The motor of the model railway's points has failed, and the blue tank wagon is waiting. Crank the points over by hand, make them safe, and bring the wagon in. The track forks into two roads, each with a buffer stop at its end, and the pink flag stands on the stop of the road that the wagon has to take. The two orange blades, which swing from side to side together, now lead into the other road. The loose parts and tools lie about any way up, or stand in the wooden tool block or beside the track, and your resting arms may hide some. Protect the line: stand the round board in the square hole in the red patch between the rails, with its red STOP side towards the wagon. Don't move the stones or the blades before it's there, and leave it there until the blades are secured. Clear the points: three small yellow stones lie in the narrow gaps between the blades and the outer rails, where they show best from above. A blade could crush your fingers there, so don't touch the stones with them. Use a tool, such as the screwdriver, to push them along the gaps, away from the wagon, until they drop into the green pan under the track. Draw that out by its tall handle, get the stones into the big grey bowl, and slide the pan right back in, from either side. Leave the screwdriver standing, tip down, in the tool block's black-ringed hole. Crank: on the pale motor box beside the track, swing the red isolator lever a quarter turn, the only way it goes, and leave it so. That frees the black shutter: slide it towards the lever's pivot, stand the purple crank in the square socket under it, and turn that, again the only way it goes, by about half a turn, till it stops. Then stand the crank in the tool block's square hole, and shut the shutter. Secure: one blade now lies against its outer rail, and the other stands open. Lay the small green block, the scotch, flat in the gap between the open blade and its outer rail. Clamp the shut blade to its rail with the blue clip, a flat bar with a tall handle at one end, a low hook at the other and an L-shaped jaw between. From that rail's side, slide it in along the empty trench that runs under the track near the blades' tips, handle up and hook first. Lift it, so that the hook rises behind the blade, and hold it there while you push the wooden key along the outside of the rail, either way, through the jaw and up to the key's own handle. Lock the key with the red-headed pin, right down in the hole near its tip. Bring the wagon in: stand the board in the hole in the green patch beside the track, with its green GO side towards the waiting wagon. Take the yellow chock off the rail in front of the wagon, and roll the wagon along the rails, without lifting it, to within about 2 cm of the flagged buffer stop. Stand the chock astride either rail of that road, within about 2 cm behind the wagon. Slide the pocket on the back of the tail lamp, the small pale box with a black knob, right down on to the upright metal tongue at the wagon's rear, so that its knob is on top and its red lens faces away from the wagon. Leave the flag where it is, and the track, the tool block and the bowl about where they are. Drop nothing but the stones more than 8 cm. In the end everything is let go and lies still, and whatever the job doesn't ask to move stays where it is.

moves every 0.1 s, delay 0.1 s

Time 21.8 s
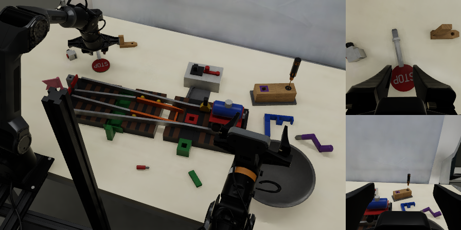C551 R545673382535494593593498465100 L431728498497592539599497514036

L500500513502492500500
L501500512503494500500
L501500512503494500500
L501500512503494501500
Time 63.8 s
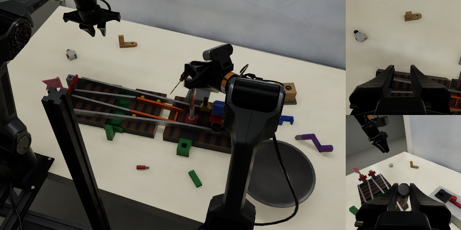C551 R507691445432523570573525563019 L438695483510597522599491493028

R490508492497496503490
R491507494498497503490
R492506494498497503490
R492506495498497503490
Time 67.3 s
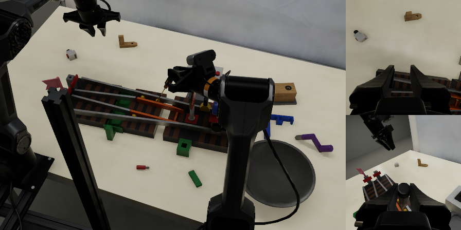C551 R495697447429521568570530564019 L438695483510597522599491493028

R488505504
R490503504
R491502504
R490501504
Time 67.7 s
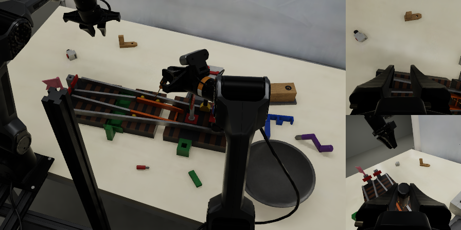C551 R492698448429522567570528565019 L438695483510597522599491493028

R490501504
R490501504
R490501504
R490501504499500501490
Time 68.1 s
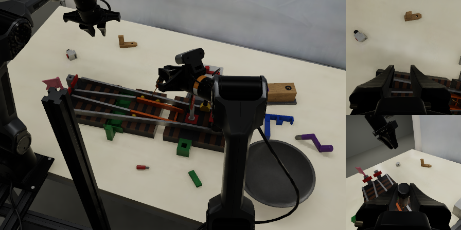C551 R489698449429522567570528565019 L438695483510597522599491493028

R490501504
R490501504
R490501504
R489501504
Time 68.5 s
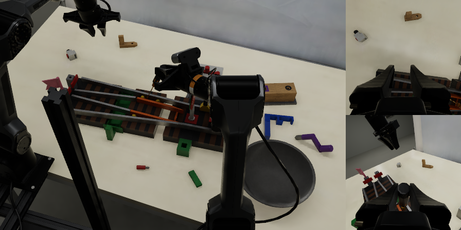C551 R486698450429522567570528565019 L438695483510597522599491493028

R490501504
R490501504
R490501504
R489501503
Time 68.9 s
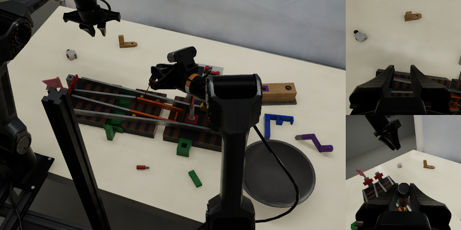C551 R484698450429522567570528566019 L438695483510597522599491493028

R489501503
R489501503
R486501504
R485501503
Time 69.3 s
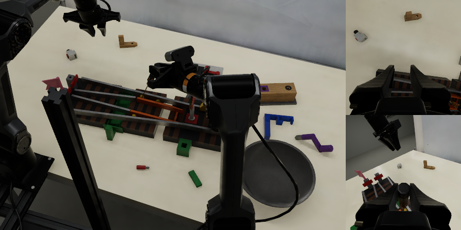C551 R483698451429522568571529565019 L438695483510597522599491493028

R483501503
R485495501
R486489500
R488484499
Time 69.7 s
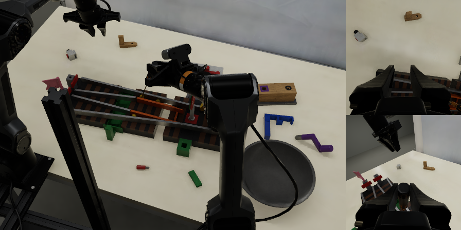C551 R481697453431523568572528563019 L438695483510597522599491493028

R488478498
R495471488500499502490
R502466477500501503490
R508476467499503503490
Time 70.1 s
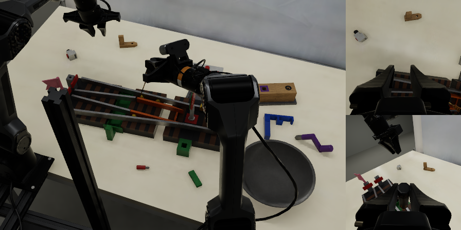C551 R480692451431523568572528563019 L438695483510597522599491493028

R514490463498504501490
R516496466498504500490
R515495478500504500490
R512498485501504500490
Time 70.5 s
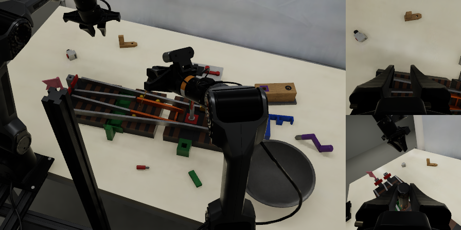C551 R483690439432525569573533560019 L438695483510597522599491493028

R509501488502504501490
R508502489502504501490
R508501491502503500490
R507499493502503500490
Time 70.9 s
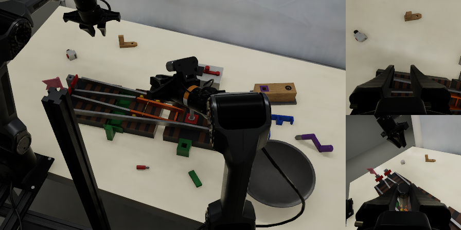C551 R485692433434526570574534557019 L438695483510597522599491493028

R506498494502502500490
R506498495502502500490
R505497496503502500490
R505498496503503500490
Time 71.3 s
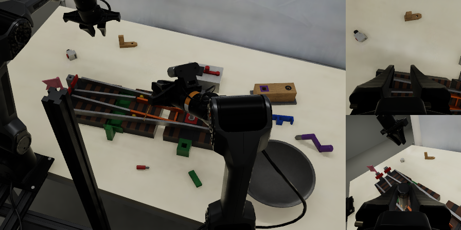C551 R486694430435527571575535556019 L438695483510597522599491493028

R505497497503503500490
R504495499
R502493501
R501493501
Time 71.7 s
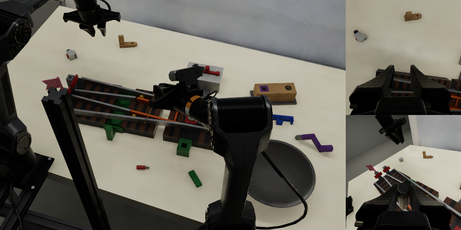C551 R487695429436526572576534555019 L438695483510597522599491493028

R501493501
R501493501
R501495501
R501497501
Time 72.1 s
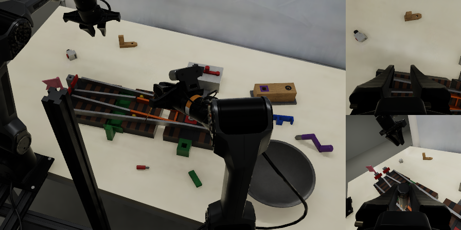C551 R487694429437525573577534555019 L438695483510597522599491493028

hold
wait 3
R500493501
R500486501
R501487501498507502490
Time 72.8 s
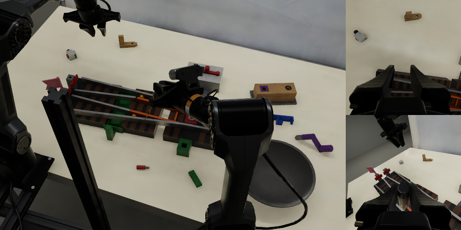C551 R487691429437523574576533555019 L438695483510597522599491493028

R502493501495514503490
R503500501494519504490
R506506500493521505490
R507509500493520504490
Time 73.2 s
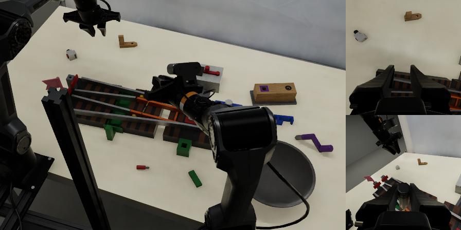C551 R487688429446523581582538543019 L438695483510597522599491493028

R507510500493519504490
R505510500494518504490
R504510499494517504490
R504510499494517503490
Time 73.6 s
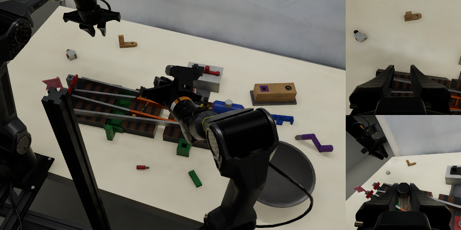C551 R488689430464524590587544523019 L438695483510597522599491493028

R504512499493518503490
R502513499494517503490
R500513501494515504490
R499511502496513503490
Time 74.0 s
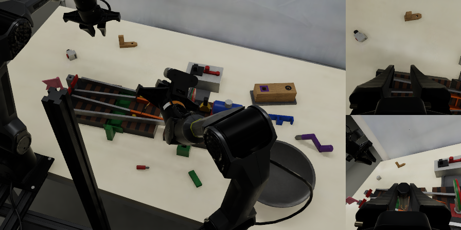C551 R490692429481529594587549502019 L438695483510597522599491493028

R498507502498508502490
R498504502499504500490
R497503502
R496502502
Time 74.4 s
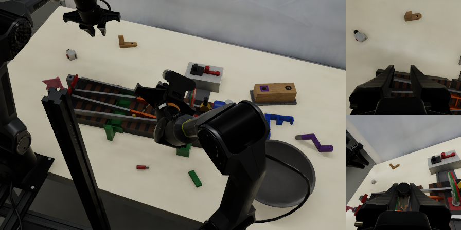C551 R490694429490531595586551492019 L438695483510597522599491493028

R496502502
R496502502
R496501501
R497500500
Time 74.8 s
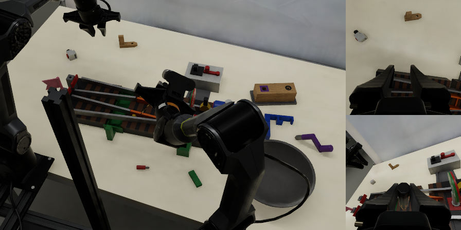C551 R490694429490531595586551492019 L438695483510597522599491493028

hold
hold
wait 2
R500502501 L497489492501501494500
R499504501 L494478485502502489500
